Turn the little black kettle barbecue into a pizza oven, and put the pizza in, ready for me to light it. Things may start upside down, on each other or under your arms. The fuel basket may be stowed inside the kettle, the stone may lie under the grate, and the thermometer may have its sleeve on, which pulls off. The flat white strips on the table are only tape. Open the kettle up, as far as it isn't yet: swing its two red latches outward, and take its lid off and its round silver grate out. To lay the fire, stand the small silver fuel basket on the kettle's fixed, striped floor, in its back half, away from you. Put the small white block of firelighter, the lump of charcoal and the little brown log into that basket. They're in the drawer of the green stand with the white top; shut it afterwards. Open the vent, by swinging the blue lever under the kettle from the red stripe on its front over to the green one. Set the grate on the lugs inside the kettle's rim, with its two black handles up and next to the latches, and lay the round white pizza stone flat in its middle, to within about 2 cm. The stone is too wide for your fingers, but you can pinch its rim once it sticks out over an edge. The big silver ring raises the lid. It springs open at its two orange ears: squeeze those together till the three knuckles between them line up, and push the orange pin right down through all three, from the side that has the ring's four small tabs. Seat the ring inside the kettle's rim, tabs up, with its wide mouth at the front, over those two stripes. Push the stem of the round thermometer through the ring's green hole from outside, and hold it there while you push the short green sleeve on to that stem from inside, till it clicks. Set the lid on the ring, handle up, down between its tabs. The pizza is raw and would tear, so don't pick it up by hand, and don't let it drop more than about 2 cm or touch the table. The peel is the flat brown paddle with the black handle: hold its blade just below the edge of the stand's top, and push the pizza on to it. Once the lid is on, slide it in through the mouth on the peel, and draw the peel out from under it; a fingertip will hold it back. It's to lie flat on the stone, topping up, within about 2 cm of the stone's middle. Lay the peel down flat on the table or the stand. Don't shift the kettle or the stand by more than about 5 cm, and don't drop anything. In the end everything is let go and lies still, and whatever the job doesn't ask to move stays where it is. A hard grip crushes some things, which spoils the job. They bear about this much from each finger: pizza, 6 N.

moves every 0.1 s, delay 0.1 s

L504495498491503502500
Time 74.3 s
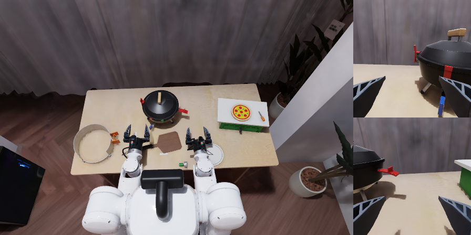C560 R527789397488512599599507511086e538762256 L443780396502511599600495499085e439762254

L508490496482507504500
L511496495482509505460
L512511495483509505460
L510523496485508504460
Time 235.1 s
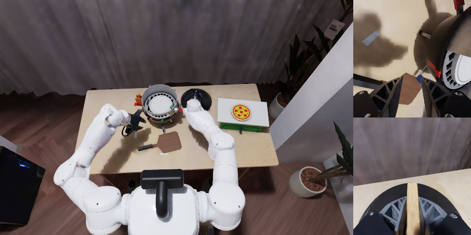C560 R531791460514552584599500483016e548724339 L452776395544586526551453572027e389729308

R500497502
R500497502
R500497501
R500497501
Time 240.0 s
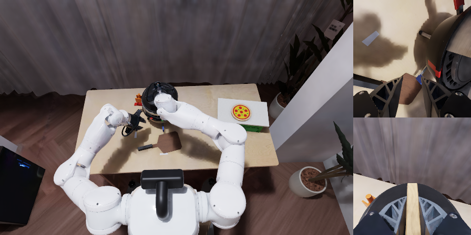C560 R472740432475553581594494533016e556710343 L452776395544586526551453572027e389729308

R497507500
R494505500
R496502500
R501504500500500502490
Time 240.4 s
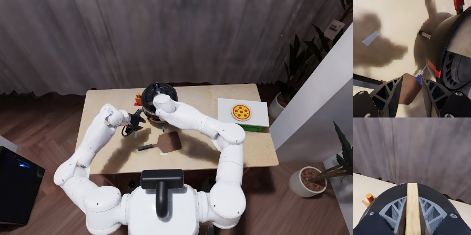C560 R470741432475553581594494533016e555710343 L452776395544586526551453572027e389729308

R503506500500500503490
R504508499500500504490
R503507498500500504490
R502505498500500502518
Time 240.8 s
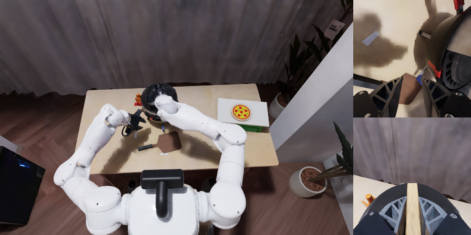C560 R471743432473551582595499533016e557711342 L452776395544586526551453572027e389729308

R501503498500500500518
R500503498499499500515
R501504499
R501503499
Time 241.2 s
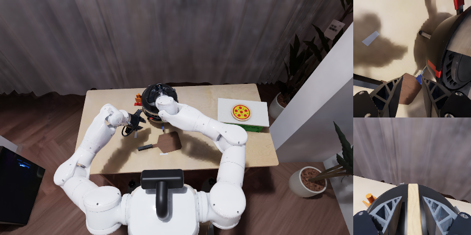C560 R471742432471551581594499533032e557712342 L452776395544586526551453572027e389729308

R501503499
R501503499
R501503499
R501503499
R501503499
R500502499
R500502499
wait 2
R506488483 L499504496505510501500
R513474466 L498507491511521502500
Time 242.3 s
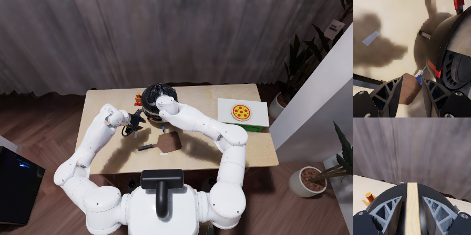C560 R473742430472552581594499533032e561711340 L453776395545585527555450567027e388728307

R527480460499498499500 L497512487512524502500
R539494460498496499500 L498512487512523502500
R552508465497496498500 L498512487512523503500
R553512467497495498500 L498512487513523503500
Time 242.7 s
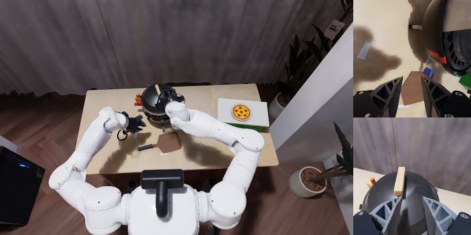C560 R491739413470555578593498537032e581709330 L452780390551582526577443529027e385728302

R555514471496495498500 L498512487513523502500
R556515473496495498500 L498512487513523502500
R558514477496495497500 L497511488514522502515
R560515478496495497500 L497511488514522501515
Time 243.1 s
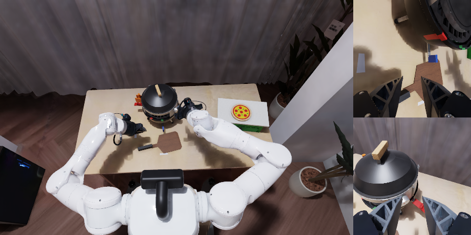C560 R511745404466560572590498544032e597706314 L451784386556579525582443494033e383728298

R561515482496495497500e529486447 L498511487514522501509e491492491
R562517484496496497500 L497512486515521502500
R563516488496496498540 L497512486515521502500
R565517491496496498540 L498511486515521502500
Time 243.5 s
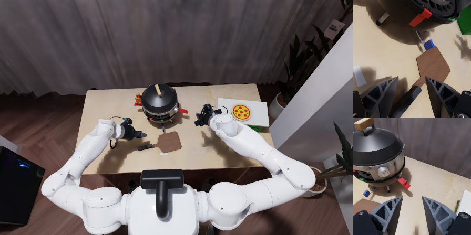C560 R535750398462565566585497552045e608700296 L451788381563574524575451456042e380726295

R567518495496496497529 L497511488516521502500
R567518497496496497510 L496511488517521501500e493486499
R566517501496496498500 L496512488517520501500e494490498
R567517503495496498500 L496512488517520502500
